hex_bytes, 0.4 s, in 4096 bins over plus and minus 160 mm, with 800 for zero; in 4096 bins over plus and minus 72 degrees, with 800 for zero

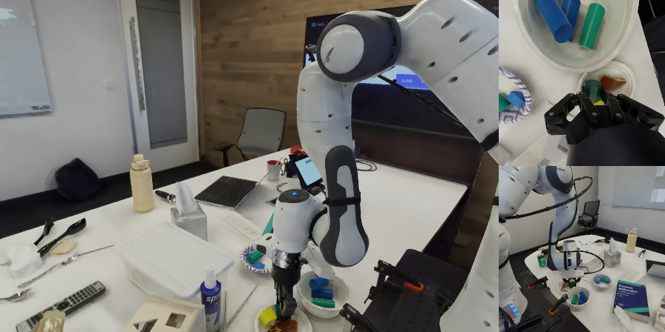R 107 617 568, -1 100 -1, 12 -1 -99, 38. Camera 645, 1 34 94, 100 -3 0

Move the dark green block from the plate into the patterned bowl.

8267F95517FB80E816FFE
